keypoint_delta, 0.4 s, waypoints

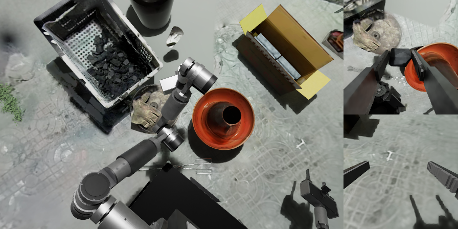R 729 1043 -200, 45 69 56, 77 1 -63, 92. L 44 843 207, 0 100 4, 95 -2 31, 36. Base. Camera 1238, 0 99 12, 100 0 0

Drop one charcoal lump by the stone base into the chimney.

R500500500500500500500500500 L627500438465500494532498521 B500500500
